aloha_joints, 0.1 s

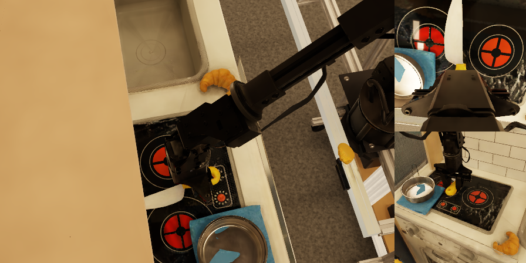R joints 11 14 23 2 53 -1, 297 55 59, -2 1 -100, 17 -99 -1, 25. Camera 333 262 700, -7 -40 -91, -99 17 0
[0.183, 0.250, 0.394, 0.033, 0.921, -0.009, 0.45]

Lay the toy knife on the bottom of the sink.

[0.185, 0.241, 0.397, 0.028, 0.910, -0.003, 0.00]
